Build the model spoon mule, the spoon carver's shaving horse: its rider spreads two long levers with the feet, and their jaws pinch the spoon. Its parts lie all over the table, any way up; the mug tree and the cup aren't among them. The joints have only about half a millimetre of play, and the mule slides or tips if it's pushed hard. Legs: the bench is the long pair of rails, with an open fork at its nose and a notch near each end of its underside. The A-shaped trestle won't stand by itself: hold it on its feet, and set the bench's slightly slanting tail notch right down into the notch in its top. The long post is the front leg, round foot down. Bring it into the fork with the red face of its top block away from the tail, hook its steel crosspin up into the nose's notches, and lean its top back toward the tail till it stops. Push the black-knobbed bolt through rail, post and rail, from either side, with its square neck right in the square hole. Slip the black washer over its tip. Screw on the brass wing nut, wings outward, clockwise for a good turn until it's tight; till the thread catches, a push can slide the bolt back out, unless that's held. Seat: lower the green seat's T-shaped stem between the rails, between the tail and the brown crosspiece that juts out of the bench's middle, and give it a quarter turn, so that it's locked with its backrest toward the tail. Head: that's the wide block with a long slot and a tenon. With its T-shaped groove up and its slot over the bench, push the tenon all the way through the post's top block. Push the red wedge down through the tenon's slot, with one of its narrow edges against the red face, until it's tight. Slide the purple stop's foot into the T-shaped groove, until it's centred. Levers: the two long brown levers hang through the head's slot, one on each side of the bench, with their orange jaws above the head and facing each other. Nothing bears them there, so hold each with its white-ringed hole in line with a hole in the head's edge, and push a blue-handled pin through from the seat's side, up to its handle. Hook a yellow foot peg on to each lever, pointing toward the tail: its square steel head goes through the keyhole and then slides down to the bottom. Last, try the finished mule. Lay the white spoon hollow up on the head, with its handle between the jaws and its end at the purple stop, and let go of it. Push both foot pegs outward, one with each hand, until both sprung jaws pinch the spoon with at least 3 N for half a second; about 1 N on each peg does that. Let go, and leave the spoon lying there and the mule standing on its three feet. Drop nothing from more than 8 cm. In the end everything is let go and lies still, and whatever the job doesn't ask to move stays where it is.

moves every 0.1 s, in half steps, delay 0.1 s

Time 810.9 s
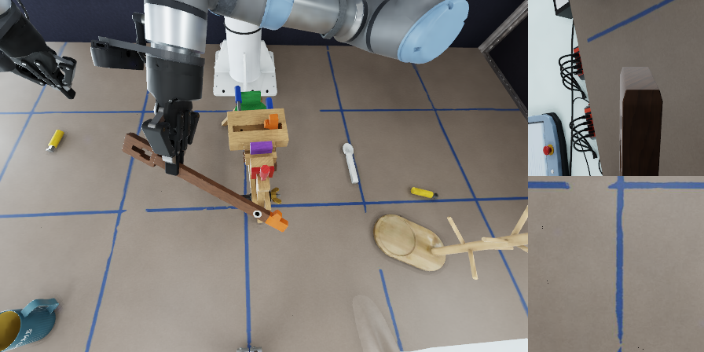C565 R396604347500600500400500495000 L468587292485576437517565574015

L484524509501512489490
L482528510501512489490
L480530510501514489490
L486526508502512491490
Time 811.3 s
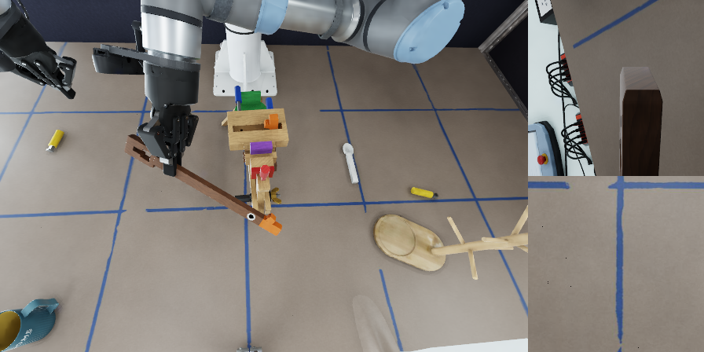C565 R396604347500600500400500495000 L466591293485577438524564573015

L484528509501514489490
L482530510503514489490
L484526509502512491490
L482528510501514489490
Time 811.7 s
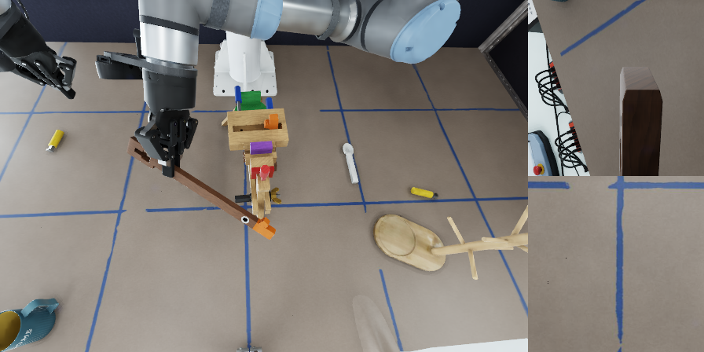C565 R396604347500600500400500495000 L464594294485578439530562572015

L481530512501514489490
L484524511501512489490
L483528511501512489490
L483530511503514489490
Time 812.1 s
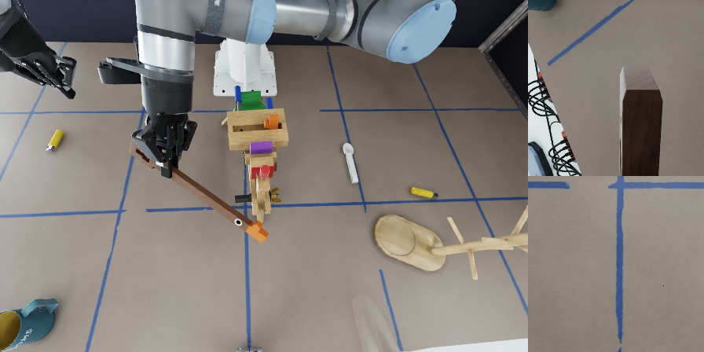C565 R396604347500600500400500495000 L462598295485579440537560571015

L486524510502512491490
L484528511501514489490
L483530513503514489490
L484526511502512491490
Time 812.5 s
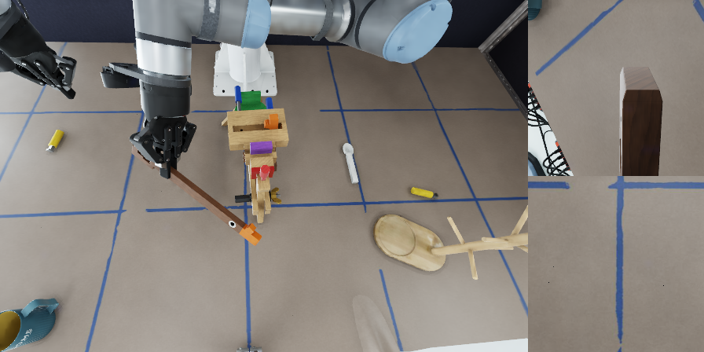C565 R396604347500600500400500495000 L460601296485580442543558569015

L483528511501514489490
L481530514503516489490
L484524511502512491490
L483528513501514489490
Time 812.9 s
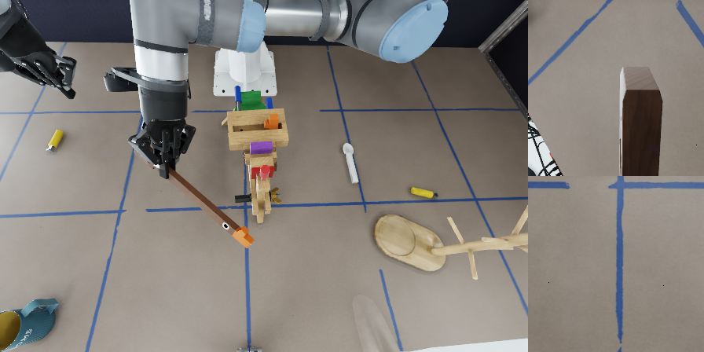C565 R396604347500600500400500495000 L458605298486581443550556567015

L483530513501514489490
L487524512502512491490
L485528513501514489490
L484530515503516489490
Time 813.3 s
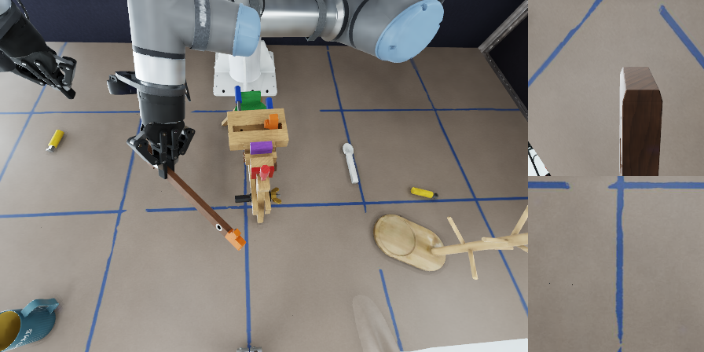C565 R396604347500600500400500495000 L457608299486582444556553564015

L485524513502512491490
L484528515502514491490
L484530515503514489490
L482534518503516489490
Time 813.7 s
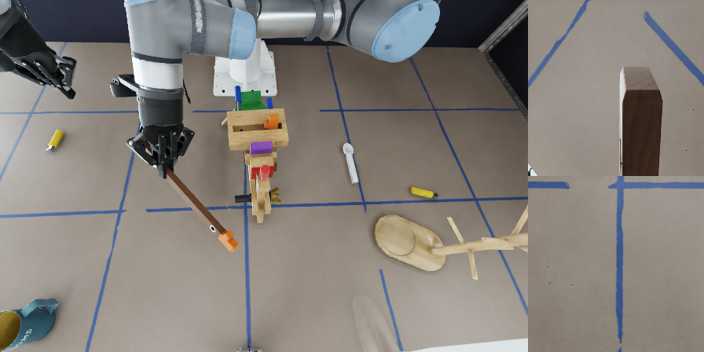C565 R396604347500600500400500495000 L455611301486583446561550561015

L480536518502518487490
L484530515501516489490
L484530515501516489490
L482532518503516489490
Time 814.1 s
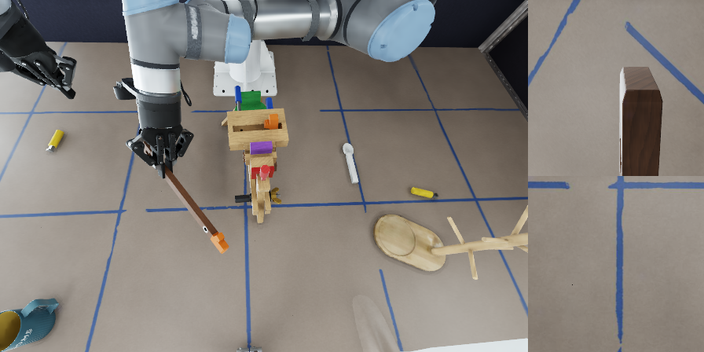C565 R396604347500600500400500495000 L453616303487584447568546557015

L483534520503518489490
L481536520503520489490
L484530517503516491490
L484530517502516491490
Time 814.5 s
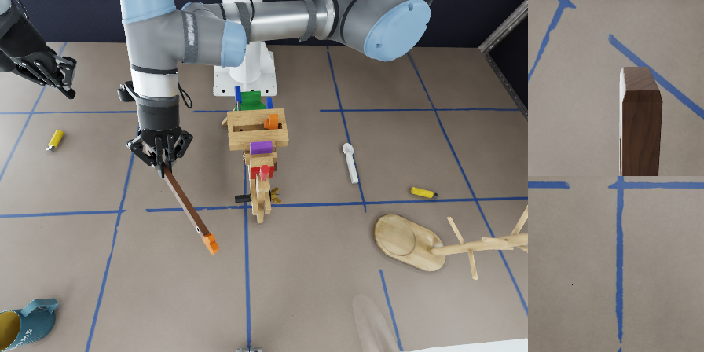C565 R396604347500600500400500495000 L451620305487585449574543552015

L483530520503516489490
L483534522503518489490
L482536522502520487490
L485530519502516491490
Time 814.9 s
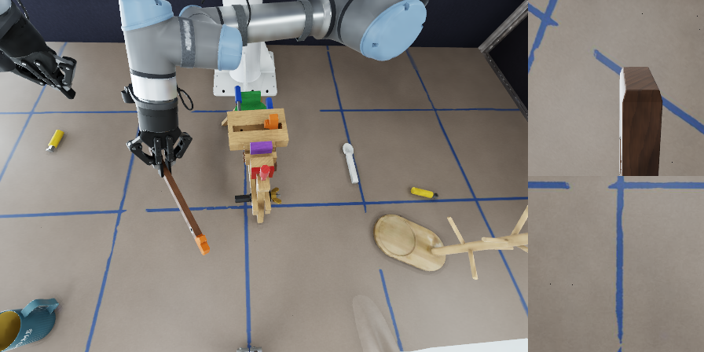C565 R396604347500600500400500495000 L449623307487586451579539548015

L485530519502516491490
L485530519501516489490
L483532522503518489490
L482536524503520489490
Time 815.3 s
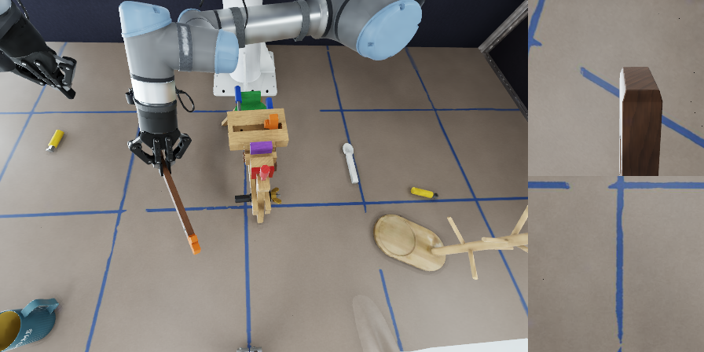C565 R396604347500600500400500495000 L447627309488587452584535542015

L485528519502516491490
L485530521503516491490
L485530521503516491490
L484532524503518489490
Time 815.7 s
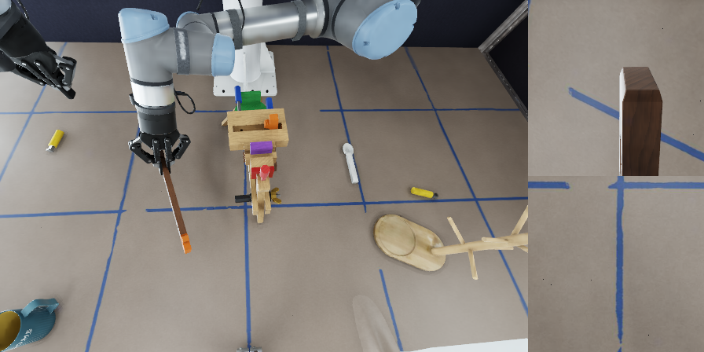C565 R396604347500600500400500495000 L445631312488588454588531536015

L485534525503520489490
L487528520502516491490
L487530520502518491490
L486530523502518491490
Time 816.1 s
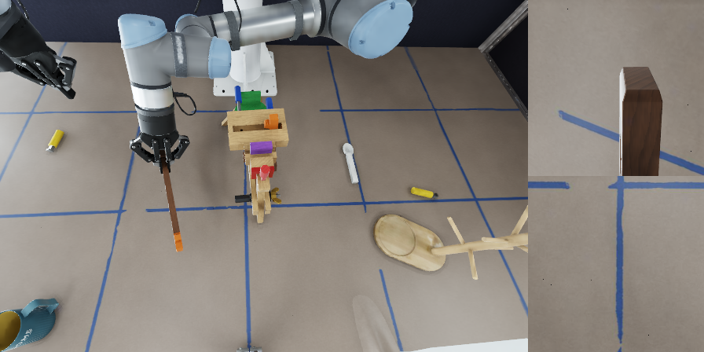C565 R396604347500600500400500495000 L444635315489589456592526530015

L489524518502514491490
L487526520502516491490
L488528522503516491490
L487532525503518491490
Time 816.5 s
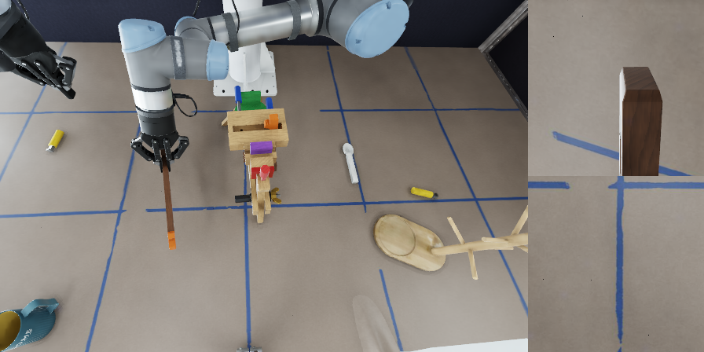C565 R396604347500600500400500495000 L442639317489590457594523524015

L485534527503520489490
L488528522502516491490
L488528522502516491490
L488528524503518491490
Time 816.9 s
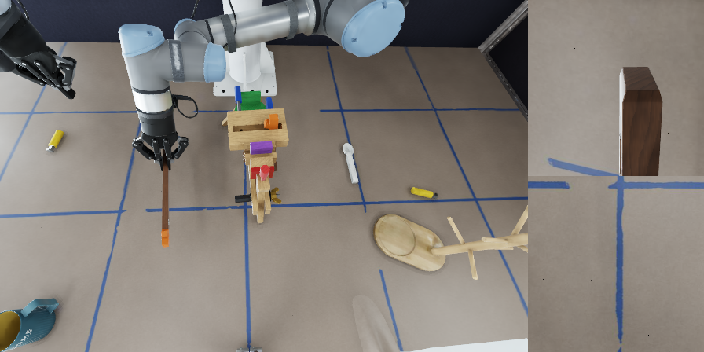C565 R396604347500600500400500495000 L441643320490591459597519517015

L488532524503518491490
L490534528503520491490
L490528522504516493490
L490528524504516493490
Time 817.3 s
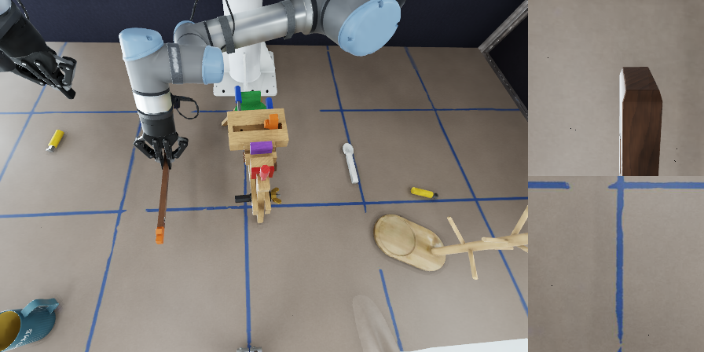C565 R396604347500600500400500495000 L439646323490592461598515510015

L490530524504518493490
L489532526503518491490
L490536528503520491490
L492528523504516493490
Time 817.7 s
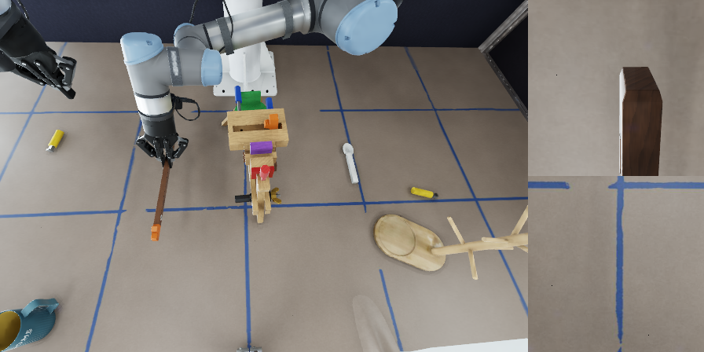C565 R396604347500600500400500495000 L438650326491592463599511503015

L492528523504516493490
L491528526504518493490
L492532528504518493490
L490534530503520491490
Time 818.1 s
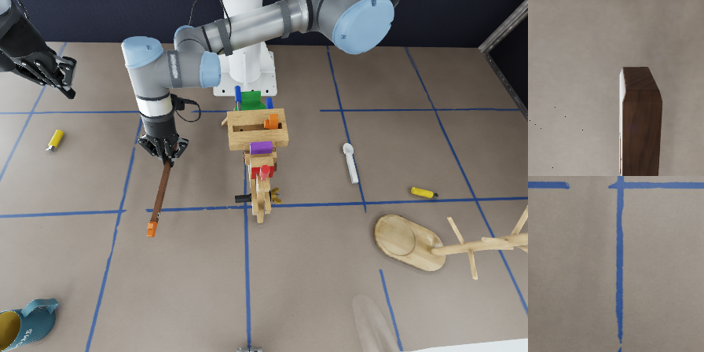C565 R396604347500600500400500495000 L437654329491593465600508496015

L493528525504516493490
L493528525504516493490
L493530525504518493490
L493532527506518492490
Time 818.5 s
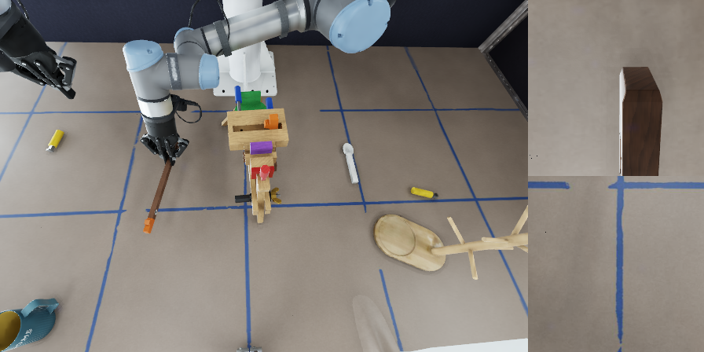C565 R396604347500600500400500495000 L437658332492594467599505489015

L494534529506520492490
L495528525505516494490
L498530521505514494490
L499534519505512496490
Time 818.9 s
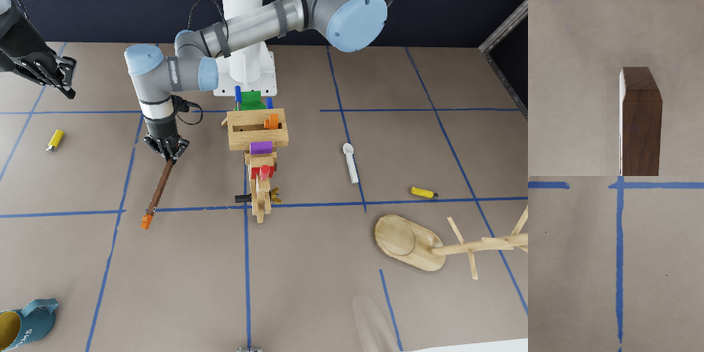C565 R396604347500600500400500495000 L436662335492595470598502481015

L501538518505512496490
L501542516507512496490
L502534512505508496490
L500530508504506499490
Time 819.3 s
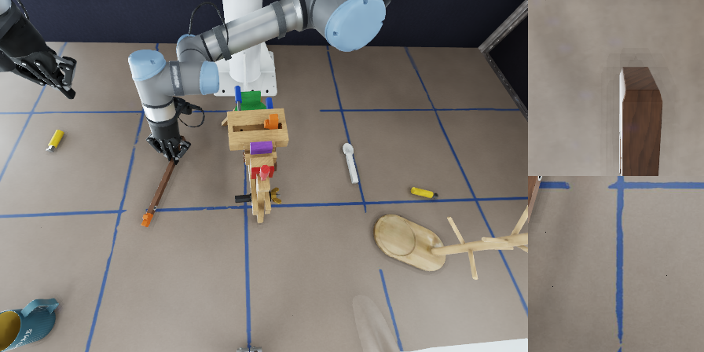C565 R396604347500600500400500495000 L436666337493596472597501476015

L500528506
L499524504
L499524502
L498520501
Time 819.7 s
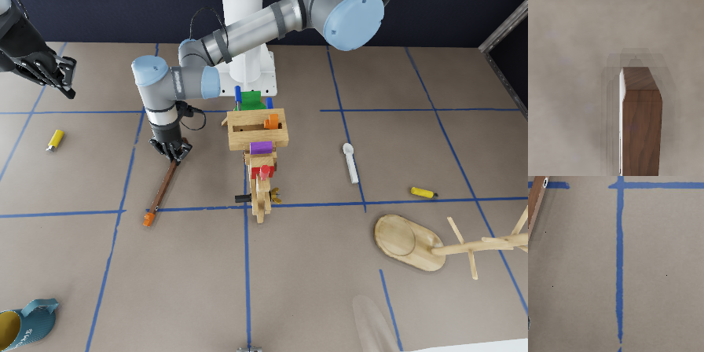C565 R396604347500600500400500495000 L436670338493596474597501475015

L498518501
L500512500
L500508500
L500504500500500500518
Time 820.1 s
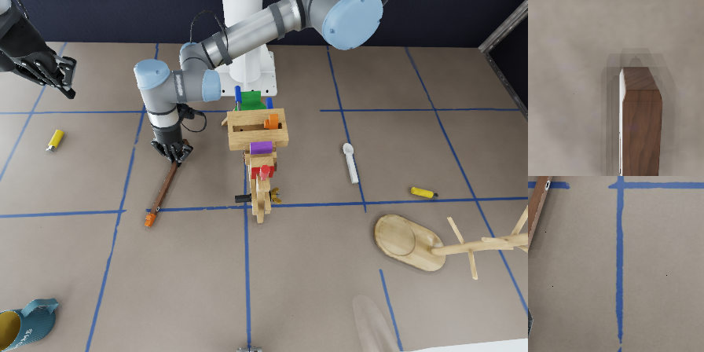C565 R396604347500600500400500495000 L436672338492596474597501474015

L500502500500500500518
L498500501500500500518
L498498499500500500518
L498498499500500500517
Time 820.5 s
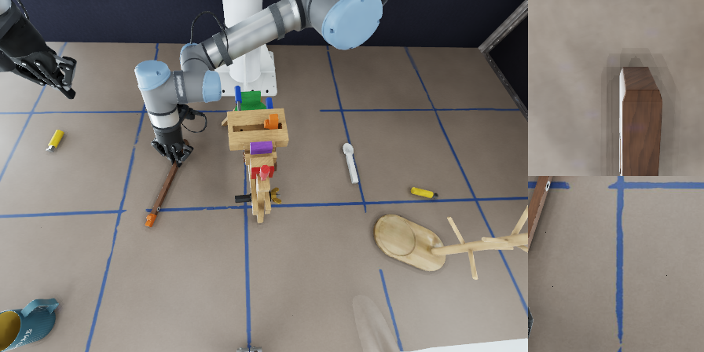C565 R396604347500600500400500495000 L436673338492596474597501474023

hold
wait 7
L502494501
L503486503
L504474507
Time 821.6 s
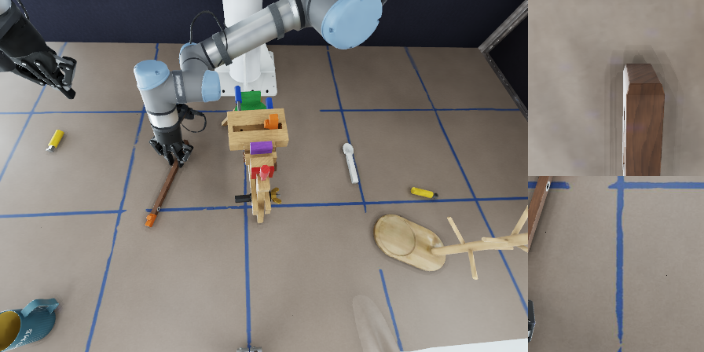C565 R396604347500600500400500495000 L436672338492596474597501474032

L509468510
L510464512
L510462512
L508464512
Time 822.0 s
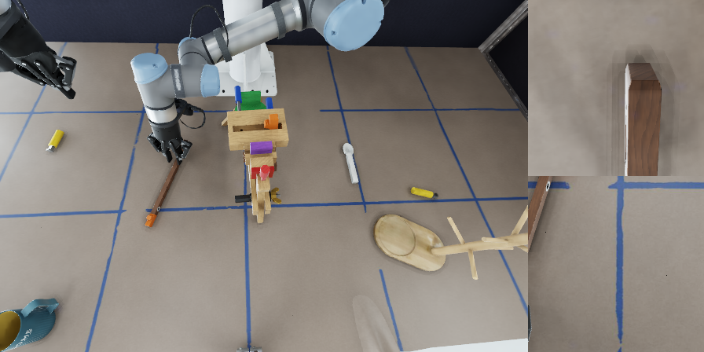C565 R396604347500600500400500495000 L436668339492596474597501474032

L508466512
L507470510
L507474508
L506484507
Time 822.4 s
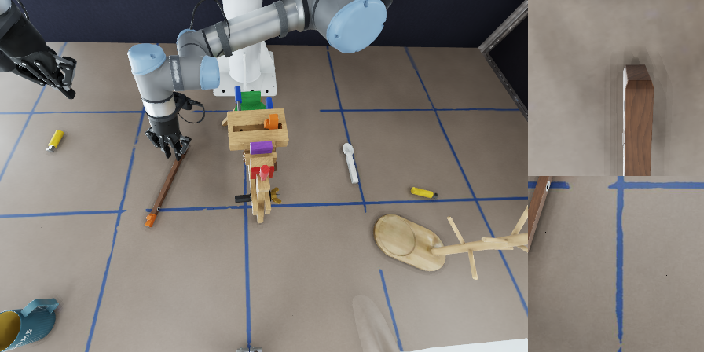C565 R396604347500600500400500495000 L436663340492596474597501474032

L506492505
L505498503
L505502503
L505502503
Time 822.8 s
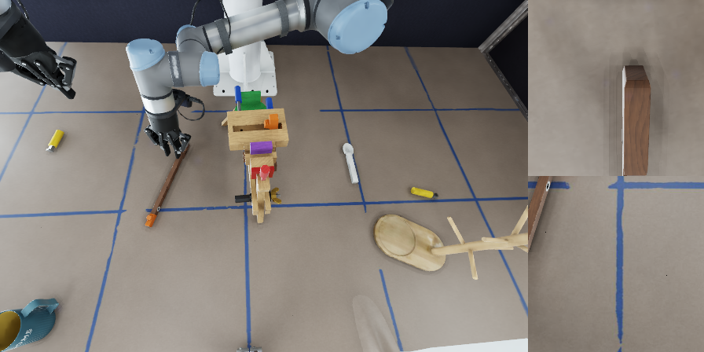C565 R396604347500600500400500495000 L436661341492596474597501474032

L502502501
hold
hold
hold
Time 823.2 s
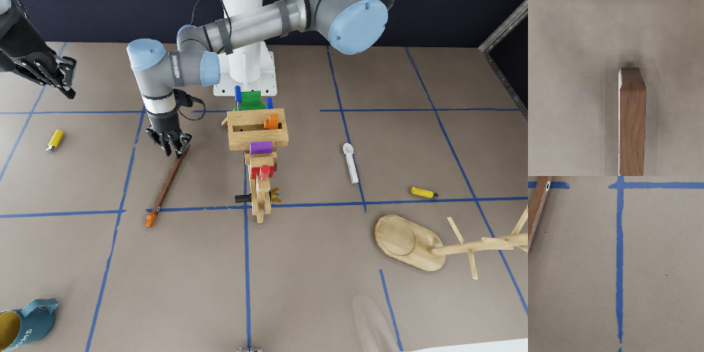C565 R396604347500600500400500495000 L437661341492596474597501474032

hold
L502492499
L509468495
L521432494
L539392491
L559356489
L577330494
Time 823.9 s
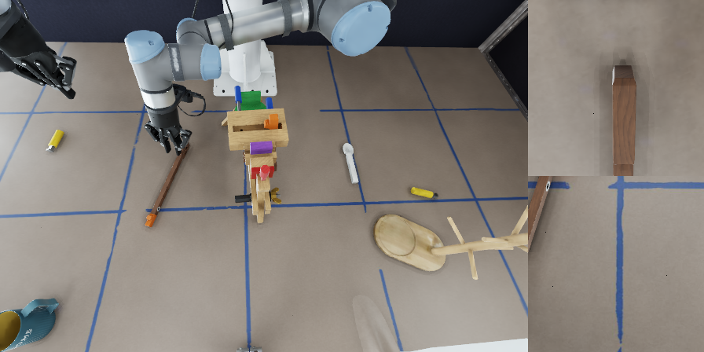C565 R396604347500600500400500495000 L439655341492596474597501474032

L592318500
L600322506
L597342511
L582378509
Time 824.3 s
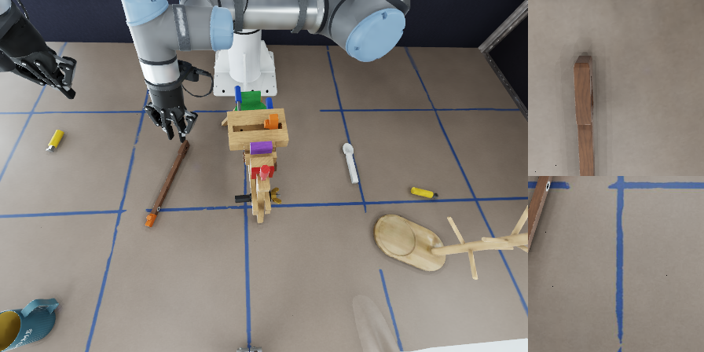C565 R396604347500600500400500495000 L448634341492596474597501474032

L559418508
L537450504
L521472500
L510486497
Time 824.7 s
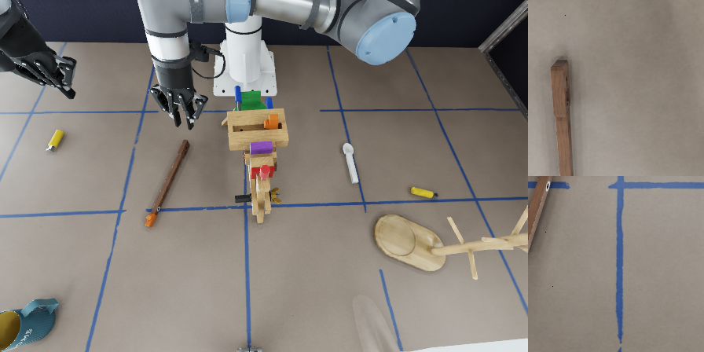C565 R396604347500600500400500495000 L456623342492596474597501474032

L505492496
L503496497
hold
hold
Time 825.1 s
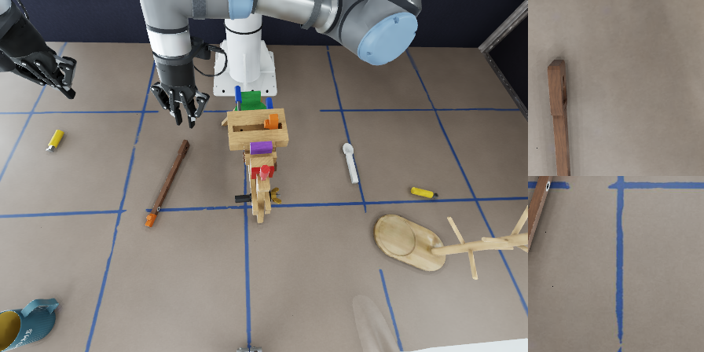C565 R396604347500600500400500495000 L457622342492596474597501474032

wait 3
R507516488500502500500
R521554458500512500500
R541610421498526501500
R559664389498540501500
R569702373498548501500
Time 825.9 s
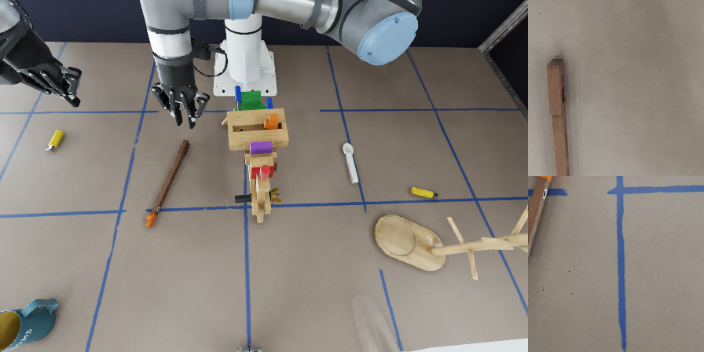C565 R398610343500600500400500500000 L457622342492596474597501474032

R556666400498540501500
R551662412498538501500
R539630436498530501500
R529592456500522500500
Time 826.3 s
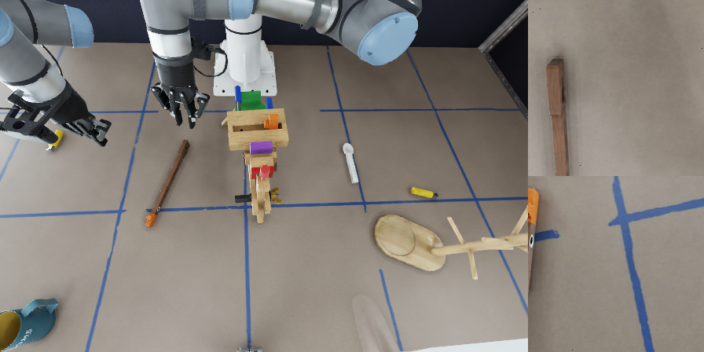C565 R405631329500600499402500518000 L457622342492596474597501474032

R517558474500514500500
R511532486500508500500
R507516494
R503508497
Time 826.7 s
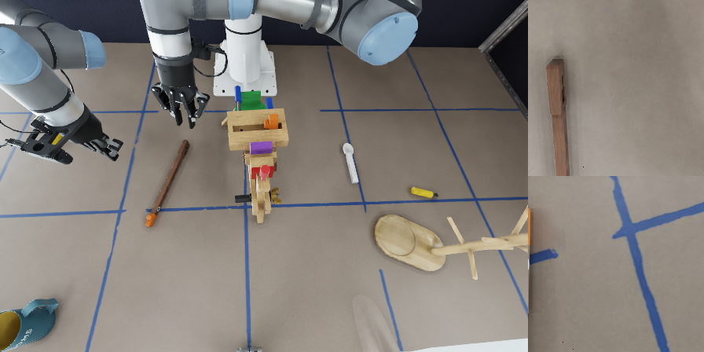C565 R407640325500600499403500525000 L457622342492596474597501474032

R502504499
hold
hold
hold
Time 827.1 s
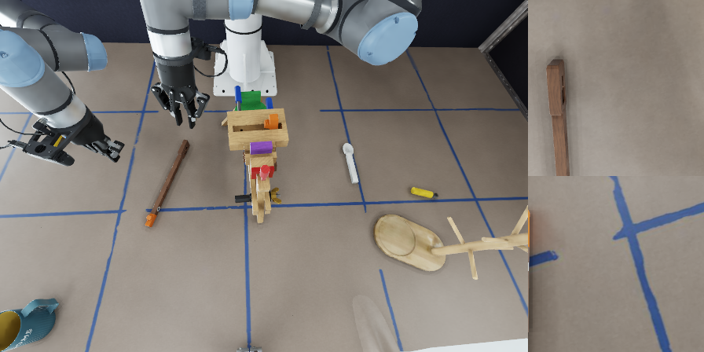C565 R407641325500600499403500526000 L457622342492596474597501474032

hold
R459500496
R381500492
R341498493
R360498494
R399496497
R443496498
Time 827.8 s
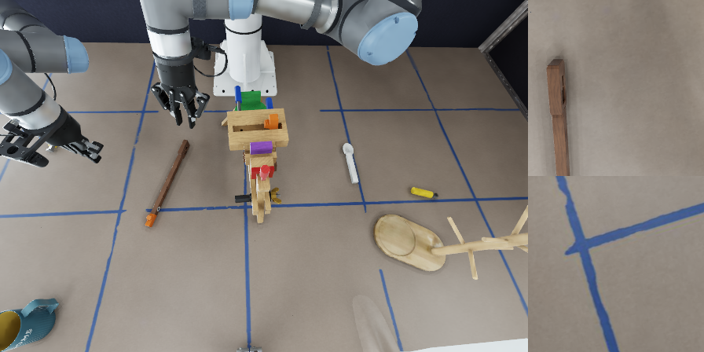C565 R393641324500600499403500525000 L457622342492596474597501474032

R470496498
R485498498
R494498500
hold
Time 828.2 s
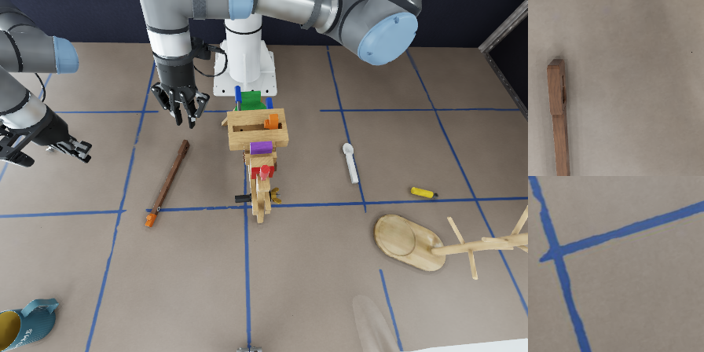C565 R388641324500600499403500525000 L457622342492596474597501474032

hold
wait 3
L493500492
L470502469496500499500
L442506438490500501500
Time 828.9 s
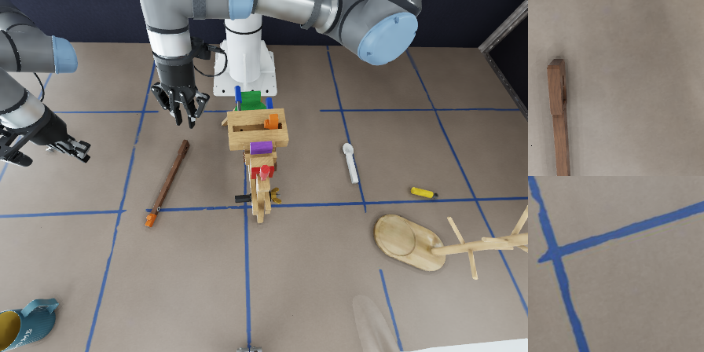C565 R387641324500600499403500525000 L457622342492596474597501474032

L413506403482500503500
L389504372476500505500
L378500355475500507500
L377496347473498508500
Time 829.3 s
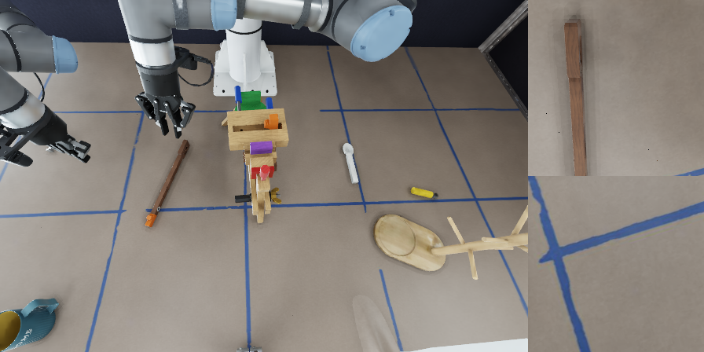C565 R388640324500600499403500525000 L447623332491594468597500474032

L388490354473498508500
L407486371476498505500
L433486401480498504500
L459490433488500502500
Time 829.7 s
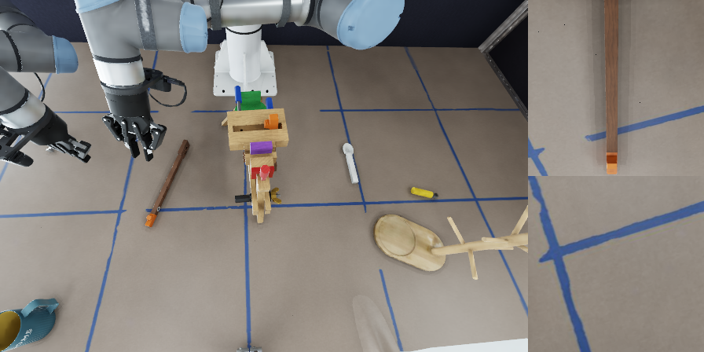C565 R388641324500600499403500525000 L433622316489590458597501475032

L477492459492500502500
L489496478
L496498487
L500498492
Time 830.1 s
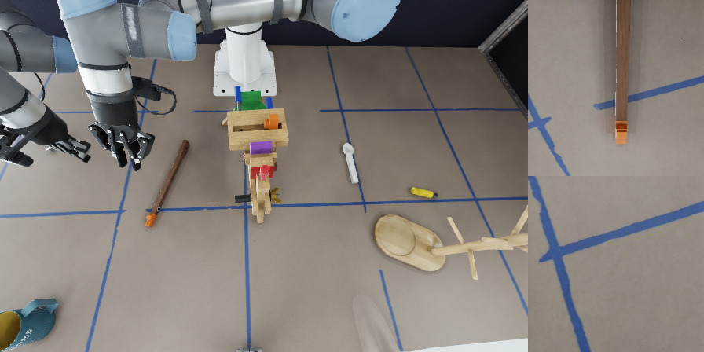C565 R388641324500600499403500525000 L429621310488588455597501475032

L500498494
L503498495
hold
hold
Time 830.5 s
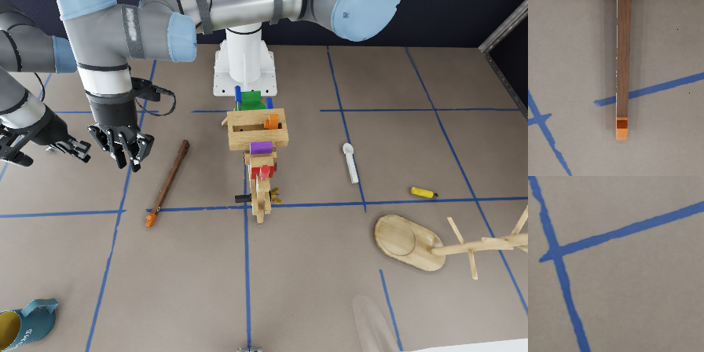C565 R388641324500600499403500525000 L429621309487588454597501475032

hold
hold
hold
hold
hold
